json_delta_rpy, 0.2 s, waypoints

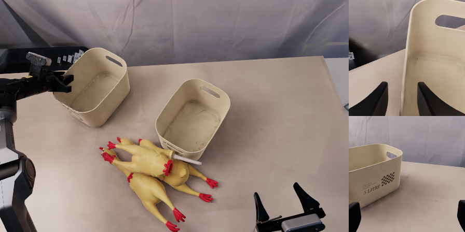R 179 -274 200, 97 15 -22, 16 -99 6, 100. L 624 337 132, 64 -46 -61, -50 -86 11, 31. Camera 71 -3 905, 44 -3 -90, -6 -100 0

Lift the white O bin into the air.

{"left": {"position": {"x": 4.0, "y": -0.4, "z": 1.1}, "rotation": {"roll": 0.5, "pitch": -0.5, "yaw": 0.6}, "grip": 0.00}}
